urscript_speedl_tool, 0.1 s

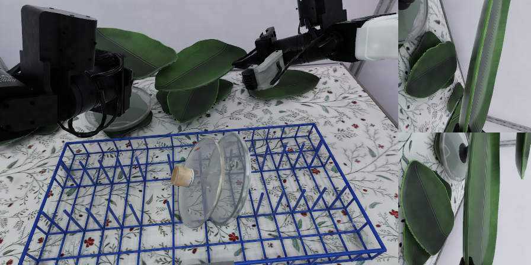R 77 304 498, -85 41 34, -34 -91 24, 2. L -145 266 405, 19 43 88, 16 -90 40, 5. Camera 486, -3 73 69, 100 3 0

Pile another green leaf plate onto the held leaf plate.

speedl(in_tool([0.000, 0.000, 0.000, 0.00, 0.00, 0.00]), a=5) # right
rq_move(255) # right
speedl(in_tool([-0.135, 0.048, -0.003, -0.08, -0.18, 0.07]), a=5) # left
rq_move(255) # left
